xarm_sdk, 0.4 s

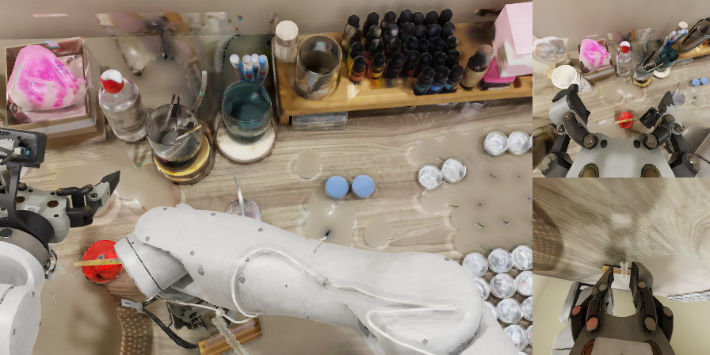R 297 73 27, -22 -14 -97, 57 -82 -2, 28. L 464 238 245, 83 -13 -55, -15 -99 1, 121. Camera 188 -6 1032, 31 -1 -95, -3 -100 0
right.set_servo_cartesian([297.4, 72.8, 26.6, -179.0, 15.1, 35.3])
right.set_gripper_position(199)
left.set_servo_cartesian([463.5, 238.3, 245.0, 179.3, -56.8, -7.9])
left.set_gripper_position(850)

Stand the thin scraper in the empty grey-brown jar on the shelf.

right.set_servo_cartesian([300.5, 70.5, 14.6, -179.8, 14.9, 35.5])
right.set_gripper_position(189)
